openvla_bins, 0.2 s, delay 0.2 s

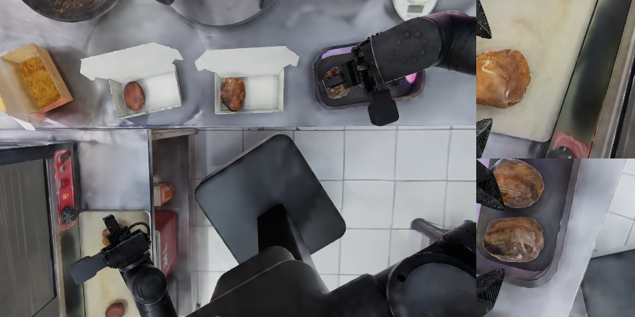R 280 -216 778, 5 -13 99, -94 34 9, 75. L -378 247 884, -49 14 86, -41 -91 -9, 95. Camera 875, -5 12 -99

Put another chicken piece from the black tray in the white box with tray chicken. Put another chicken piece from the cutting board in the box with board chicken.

129 126 136 128 128 128 206 124 129 135 128 128 129 255
